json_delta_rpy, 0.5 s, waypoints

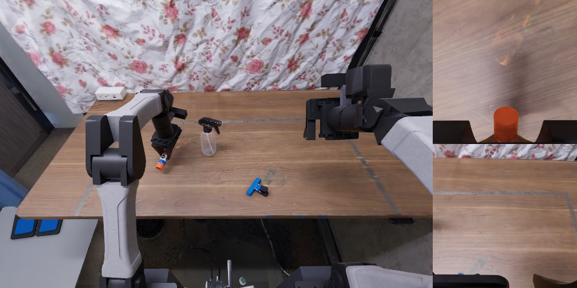R 341 -247 234, 75 0 -66, 0 -100 1, 72. L 431 239 54, 14 2 -99, -31 -95 -6, 23. Camera -66 37 637, 69 1 -73, -1 -100 -2

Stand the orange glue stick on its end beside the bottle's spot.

{"right": {"position": {"x": -0.1, "y": 0.0, "z": -0.3}, "rotation": {"roll": 0.0, "pitch": 0.1, "yaw": 0.0}}, "left": {"position": {"x": 9.3, "y": 1.5, "z": 47.2}, "rotation": {"roll": -6.1, "pitch": -20.1, "yaw": 4.6}, "grip": 0.16}}
